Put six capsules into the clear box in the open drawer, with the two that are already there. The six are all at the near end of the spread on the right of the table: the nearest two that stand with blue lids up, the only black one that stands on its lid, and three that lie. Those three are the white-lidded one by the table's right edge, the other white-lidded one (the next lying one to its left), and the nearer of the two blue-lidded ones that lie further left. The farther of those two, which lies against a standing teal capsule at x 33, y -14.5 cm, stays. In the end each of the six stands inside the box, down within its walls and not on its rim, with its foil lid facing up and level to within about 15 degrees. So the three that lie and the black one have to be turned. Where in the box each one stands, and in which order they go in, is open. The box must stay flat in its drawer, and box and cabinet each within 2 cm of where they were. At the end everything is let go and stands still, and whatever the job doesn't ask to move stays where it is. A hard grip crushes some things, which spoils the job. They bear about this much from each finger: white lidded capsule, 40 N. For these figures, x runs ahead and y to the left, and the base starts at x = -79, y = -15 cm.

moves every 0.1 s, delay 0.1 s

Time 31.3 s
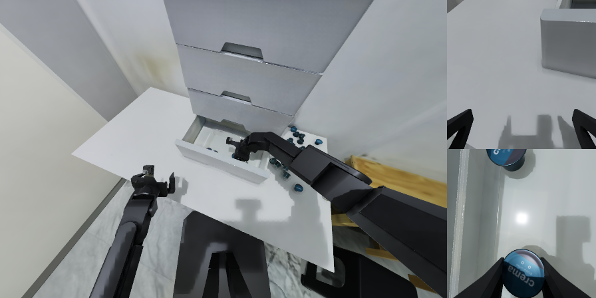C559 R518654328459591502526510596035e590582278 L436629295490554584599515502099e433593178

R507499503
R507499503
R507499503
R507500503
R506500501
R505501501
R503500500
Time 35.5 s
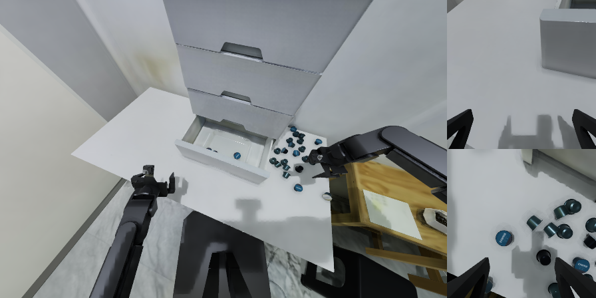C559 R593620297475597499486498599065e640547242 L436629295490554584599515502099e433593178

R523512481500489490500
R514512484501490492500
R512516480500489493500
R522522472501485488500
R530526470503482484500
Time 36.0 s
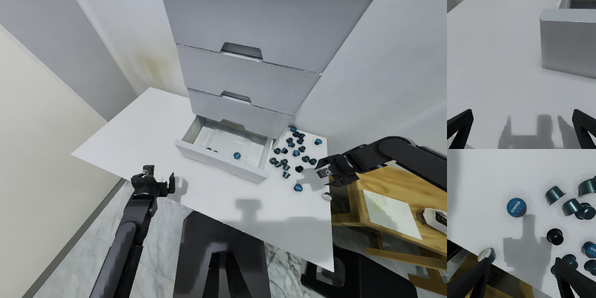C559 R607626293493600502469496595065e642541239 L436629295490554584599515502099e433593178

R529529463503481484500
R529529464504481485500
R528528463504482486500
R528528465505483486500
R520533471502489491500
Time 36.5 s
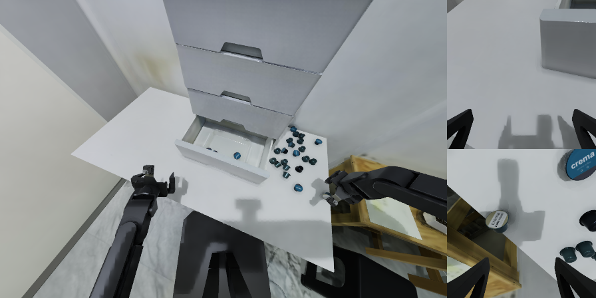C559 R625638283520596521439496579065e644535235 L436629295490554584599515502099e433593178

R513538478499494496500
R511535491499498498500
R499535491497501501500
R495523492
R495512494
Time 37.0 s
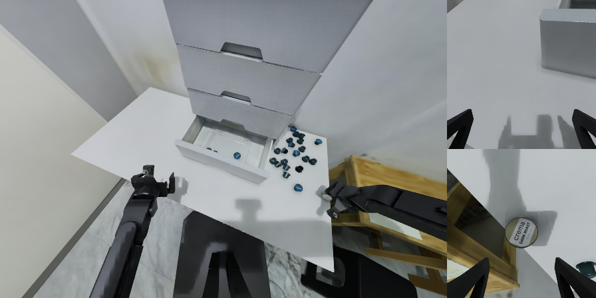C559 R632650279525593525433498574065e643540235 L436629295490554584599515502099e433593178

R496505496
R496505496
R496505497
R496505497
R496504498
R497502499
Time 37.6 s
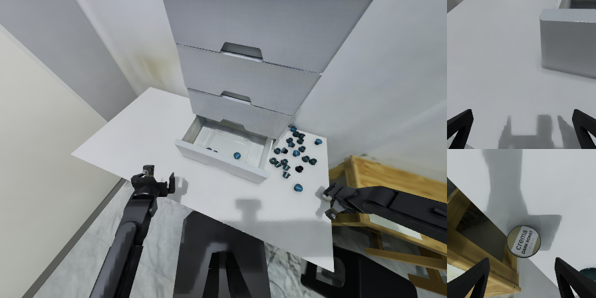C559 R631652278525594524433499574065e643542235 L436629295490554584599515502099e433593178

hold
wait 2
R499506499499499500500
R498511499
R498514500
R500511503
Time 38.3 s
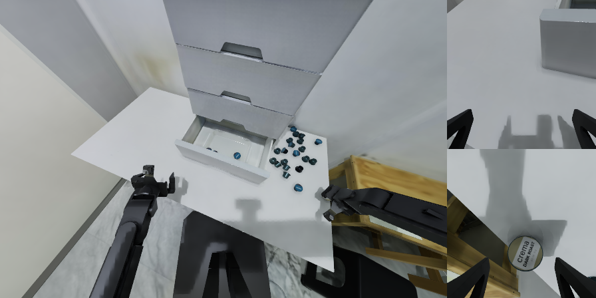C559 R630656277525594523432500573065e642545235 L436629295490554584599515502099e433593178

R503508504
R504506506
R502505507
R502504508
R502504508
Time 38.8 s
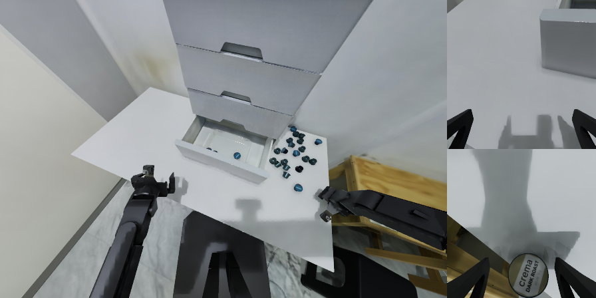C559 R631661276525594522432500573065e640549236 L436629295490554584599515502099e433593178

R502502507
R501500506502500499495
R500498507502499500495
R499498506501500500492
R500498505501500500492
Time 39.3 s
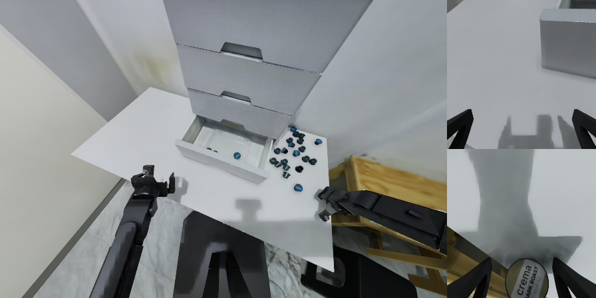C559 R631662277525594523432500573059e640550236 L436629295490554584599515502099e433593178

R500497506501500500492
R500497505501500500492
R500498504501500500492
R500499501500500500492
R500499500500500500492
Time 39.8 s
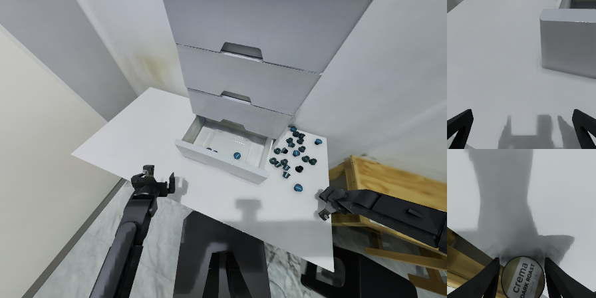C559 R631662278525594524432499573043e640550236 L436629295490554584599515502099e433593178

R500499501500500500492
R500499500500500500492
R500499500500500500492
R500499500500500500495
R500499500500500500495
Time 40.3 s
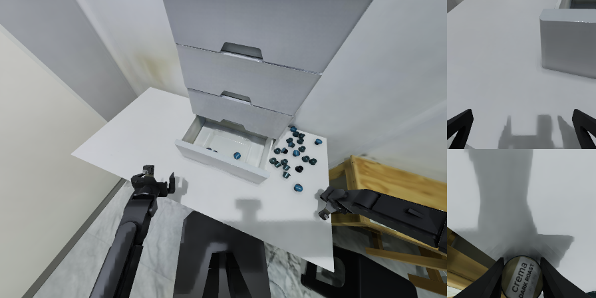C559 R631662278525594524432499573036e640550236 L436629295490554584599515502099e433593178

R500499500500500500506
hold
hold
hold
R501488500498500502500
R501476499497500503500
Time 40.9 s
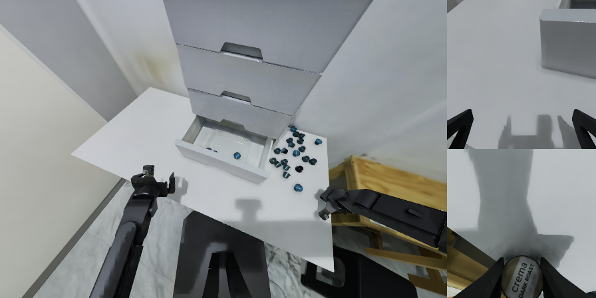C559 R631662278524594523432500573036e640549236 L436629295490554584599515502099e433593178

R497458505496502506500
R496447508494504507500
R480446524495510510500
R464452530494516514500
R456458535496516515500
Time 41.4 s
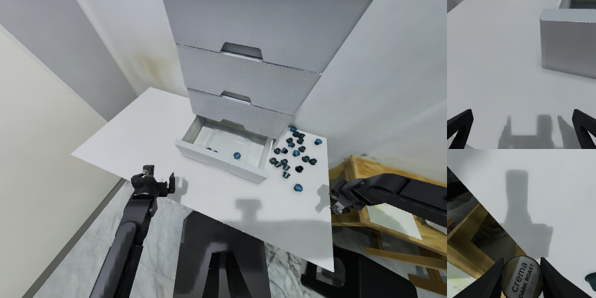C559 R627643277513599504443504582036e644537237 L436629295490554584599515502099e433593178

R454462535497517515500
R461472528499514513500
R471479525501510510500
R479482516499510508500
R479483519500510508500
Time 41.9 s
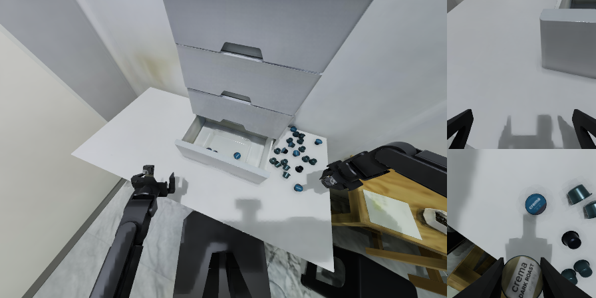C559 R608628287491599495465502594036e643539239 L436629295490554584599515502099e433593178

R479484519500510508500
R478484519500511508500
R477484520500511508500e498499510
R478485520500511508500e499495513
R480489516499509505500
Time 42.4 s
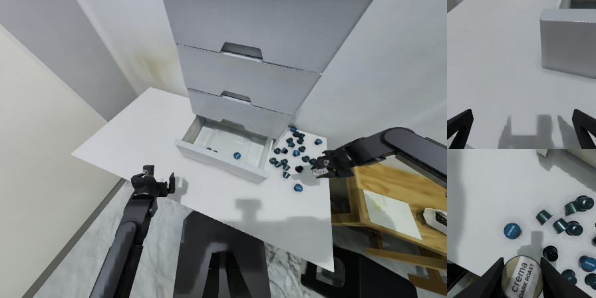C559 R594619295474597496483499599036e641543242 L436629295490554584599515502099e433593178

R478494513499509505500
R472494514500509506500
R468494515500508506500
R455494520500509507500
R441495526500511508500
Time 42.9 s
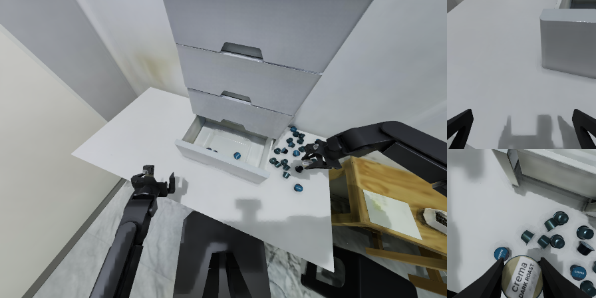C559 R583615303466594501502500600036e639546247 L436629295490554584599515502099e433593178

R429497527501508508500
R428498524501507507500
R429497524501508508500
R431497525502508507500
R431497525502508507500
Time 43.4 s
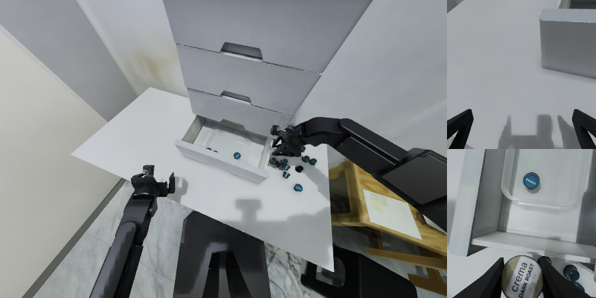C559 R552614318458590510523500597036e626561260 L436629295490554584599515502099e433593178

R430497525502508507500
R432499526502509506500
R434500527502510506500
R437507528502510506500
R439513530503510506500
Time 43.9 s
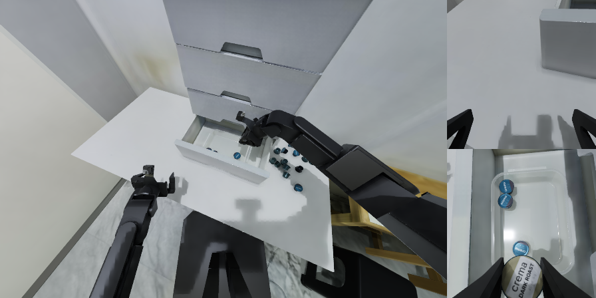C559 R518613331451584523540498592036e604577272 L435629295490554584599515502099e433593178

R445526531505510507500
R450536531507510507500
R464551527507510506500e455520500
R472561523507508505500
R485566512502507503500
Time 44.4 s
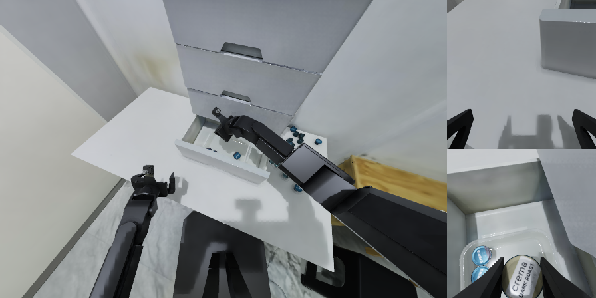C559 R492623350444568547555488583036e581586278 L435629295490554584599515502099e433593178

R495565505500505500500
R502552500499503499500
R504543495496501498500
R503531495497501498500
R501525496
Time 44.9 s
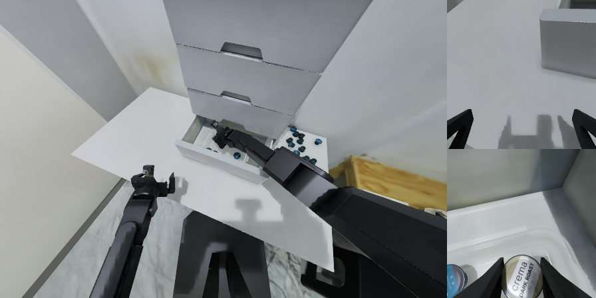C559 R490644355445565553560487579036e570588279 L435629295490554584599515502099e433593178

R498518495
R499515496
R499509497
R499506497
R497502498
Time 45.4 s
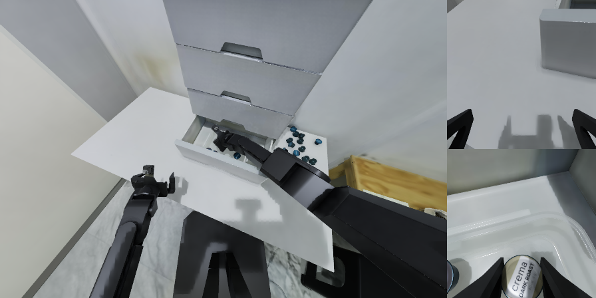C559 R491651354446566552561488578036e568588279 L435629295490554584599515502099e433593178

R497502498
R498502498
R499501498
R500501499
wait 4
R500501499500500500516
